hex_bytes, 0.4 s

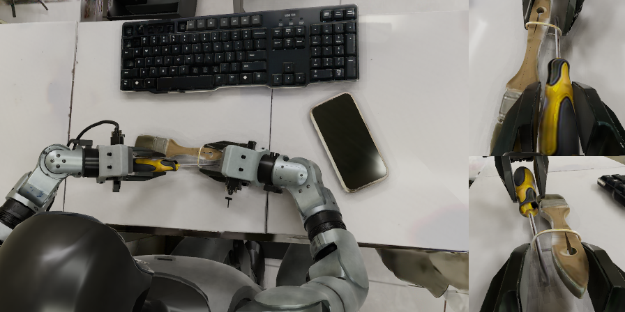R -241 822 58, -96 19 19, 20 5 98, 37. L -326 806 47, 79 61 -1, 0 -1 -100, 25. Camera 848, -23 97 7, 97 23 0

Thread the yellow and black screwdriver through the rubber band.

7BC8048087F176580298D7CB80682C8088087F2DAA
